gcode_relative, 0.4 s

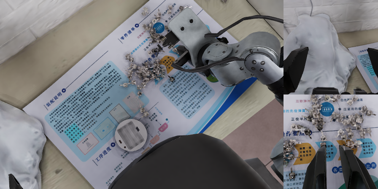R 251 -198 34, 57 -3 -82, 4 -100 7, 16. L 220 225 173, 93 -20 -32, -21 -98 0, 82. Camera 115 13 717, 15 -12 -98, -60 -80 0

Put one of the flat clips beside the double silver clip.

T1 G91 G1 X2.8 Y3.6 Z-8.4 A2.2 B0.3 C2.1 S15.4
